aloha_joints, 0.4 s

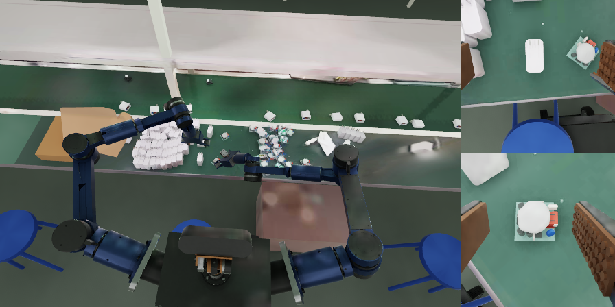R joints -9 76 -79 -124 -37 -133, 538 54 74, 41 49 -77, 77 -64 0, 54. L joints -12 58 -74 88 -74 123, 545 161 192, 32 -2 -95, -6 -100 0, 74. Camera -125 -29 1229, 52 2 -85, 7 -100 2
[-0.218, 1.008, -1.292, 1.532, -1.294, 2.154, 0.98, -0.152, 1.319, -1.376, -2.171, -0.645, -2.322, 0.72]

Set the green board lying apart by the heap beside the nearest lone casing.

[-0.218, 1.008, -1.292, 1.532, -1.294, 2.154, 0.99, -0.061, 1.140, -1.615, -2.137, -0.705, -2.258, 0.99]
